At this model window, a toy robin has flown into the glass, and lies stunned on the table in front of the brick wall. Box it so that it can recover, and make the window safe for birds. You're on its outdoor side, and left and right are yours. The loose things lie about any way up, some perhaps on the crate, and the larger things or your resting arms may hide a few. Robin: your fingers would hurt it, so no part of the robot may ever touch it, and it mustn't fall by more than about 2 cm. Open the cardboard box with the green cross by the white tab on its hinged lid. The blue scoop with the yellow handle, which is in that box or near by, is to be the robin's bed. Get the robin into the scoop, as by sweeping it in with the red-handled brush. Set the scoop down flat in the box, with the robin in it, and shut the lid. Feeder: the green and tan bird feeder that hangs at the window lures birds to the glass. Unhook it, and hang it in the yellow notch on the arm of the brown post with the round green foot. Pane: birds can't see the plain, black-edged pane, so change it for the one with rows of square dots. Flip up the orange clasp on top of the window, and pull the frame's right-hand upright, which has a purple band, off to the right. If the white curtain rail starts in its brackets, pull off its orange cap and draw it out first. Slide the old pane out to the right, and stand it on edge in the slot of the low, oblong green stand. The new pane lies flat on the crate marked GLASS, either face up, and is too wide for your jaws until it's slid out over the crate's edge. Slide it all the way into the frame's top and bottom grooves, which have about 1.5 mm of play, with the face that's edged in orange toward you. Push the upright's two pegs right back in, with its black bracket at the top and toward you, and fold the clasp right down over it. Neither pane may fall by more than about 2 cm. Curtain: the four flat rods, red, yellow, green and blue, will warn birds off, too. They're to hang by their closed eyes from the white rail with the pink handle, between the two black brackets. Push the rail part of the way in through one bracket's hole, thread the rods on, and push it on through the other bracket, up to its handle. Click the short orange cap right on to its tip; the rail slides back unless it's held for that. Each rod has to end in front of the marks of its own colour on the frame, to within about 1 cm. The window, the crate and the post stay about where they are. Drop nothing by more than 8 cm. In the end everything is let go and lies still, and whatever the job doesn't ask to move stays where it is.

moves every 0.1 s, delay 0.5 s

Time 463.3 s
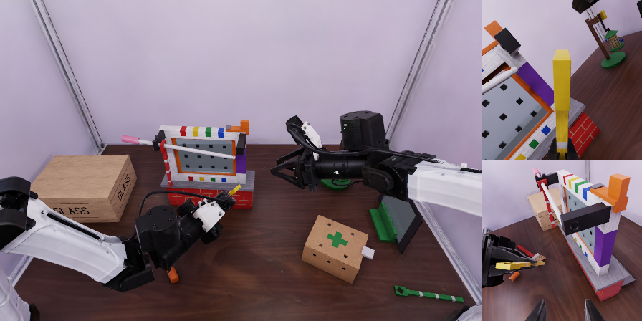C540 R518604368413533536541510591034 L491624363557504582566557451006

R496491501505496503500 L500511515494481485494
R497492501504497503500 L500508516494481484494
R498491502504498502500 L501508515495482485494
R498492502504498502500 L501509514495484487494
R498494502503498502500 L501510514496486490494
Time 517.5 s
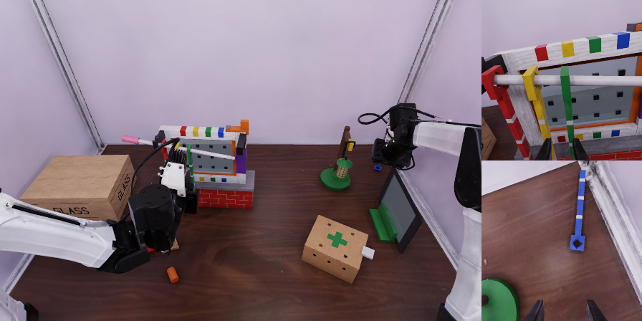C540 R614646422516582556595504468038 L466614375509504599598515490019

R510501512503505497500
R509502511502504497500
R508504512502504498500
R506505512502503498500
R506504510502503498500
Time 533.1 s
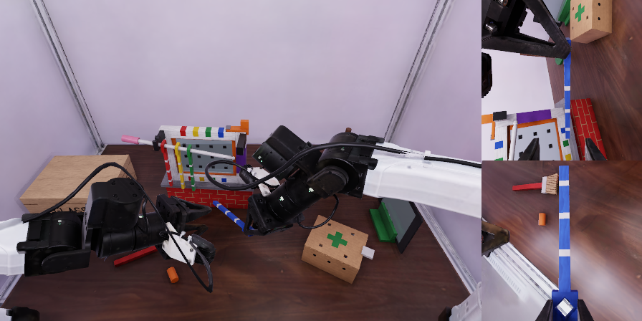C540 R504617334449585513576539552022 L483613340575541552478590462039

R496491501501501503490
R496491501502501503490
R496491502502501503490
R496492501501501503490
R496492501
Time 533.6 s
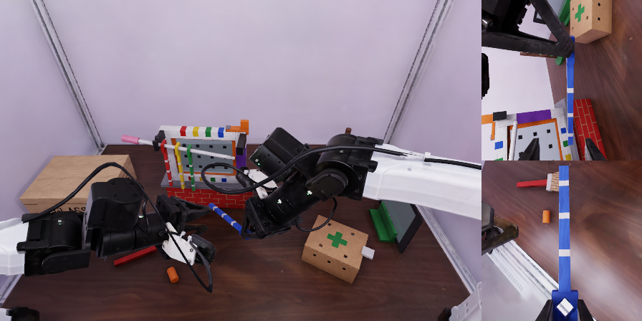C540 R503617332448585512575539553022 L483613339576541551478590462039

R497494501
R498496501
R499498501
hold
hold
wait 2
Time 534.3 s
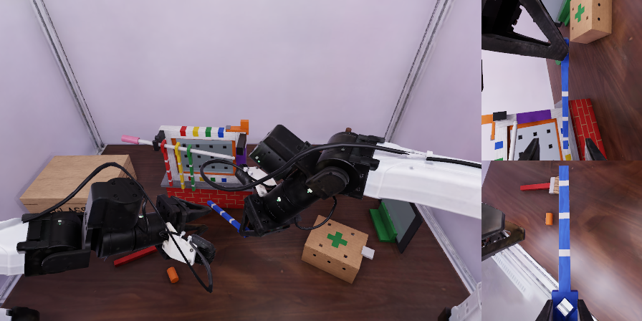C540 R502615333446584513575540553022 L483613339576541551478590462039

L510501507500500498500
L518502511501500497500
L521501513502500496500
L518501512502500496500
L514498511501499497500
L511498511
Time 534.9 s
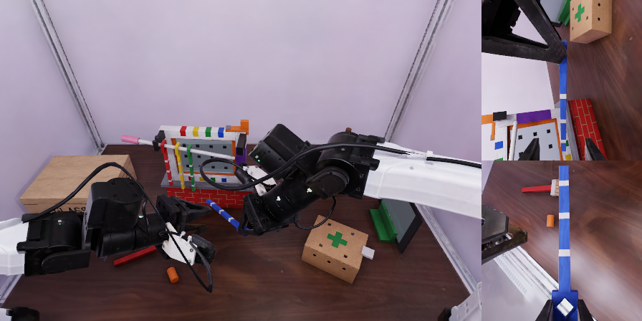C540 R501615333446583513575540553022 L484613340576541551478590462039

L507498510
L505500509
L504500508
L505499508
L504501508500499500500
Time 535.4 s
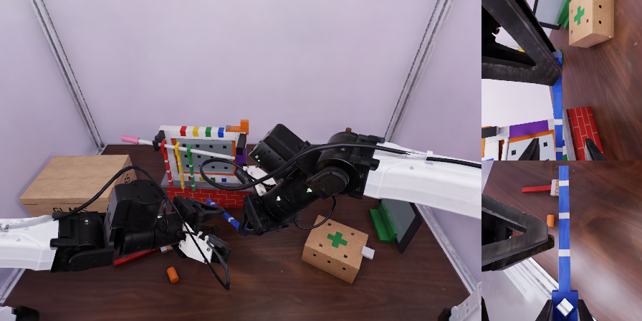C540 R501615333446583513575540553022 L491617343576540551478590462039

L504501508
L503502508500499501500
L501502506
L499500505
L499499504
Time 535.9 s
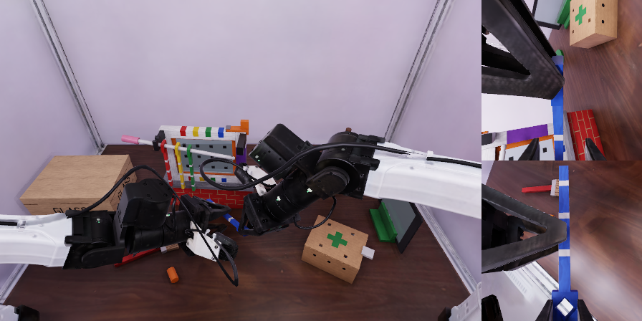C540 R501615333446583513575540553022 L493619344576540551478590461039

L499498504
L498498504
L498499504
L498500503
hold
